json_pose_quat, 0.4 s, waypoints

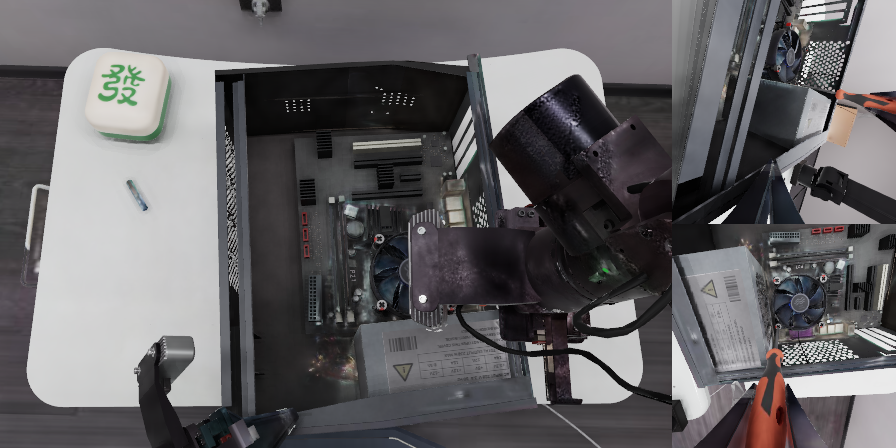R 234 -142 236, 3 10 -100, 100 -3 2, 22. L 131 43 180, 39 -73 -55, 28 -48 83, 0. Camera 158 5 706, 27 -2 -96, -1 -100 1
{"right": {"position": [0.234, -0.142, 0.236], "rotation": [0.025, -0.718, -0.695, -0.043], "gripper": 0.022}, "left": {"position": [0.131, 0.043, 0.180], "rotation": [0.460, 0.853, 0.222, 0.111], "gripper": 0.000}}

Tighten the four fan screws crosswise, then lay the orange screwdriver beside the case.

{"right": {"position": [0.234, -0.142, 0.233], "rotation": [0.026, -0.719, -0.693, -0.044], "gripper": 0.000}, "left": {"position": [0.127, 0.053, 0.159], "rotation": [0.425, 0.870, 0.223, 0.109]}}
